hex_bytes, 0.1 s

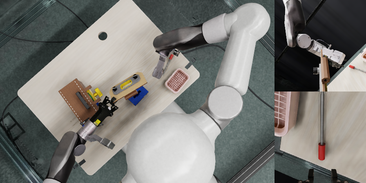R 175 1352 286, 22 97 9, -89 16 44, 30. L -103 1186 35, 65 13 75, 42 76 -50, 5. Camera 1421, 0 100 6, 100 0 0

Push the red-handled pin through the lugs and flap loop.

800800800800800800946800800800800800800FFF
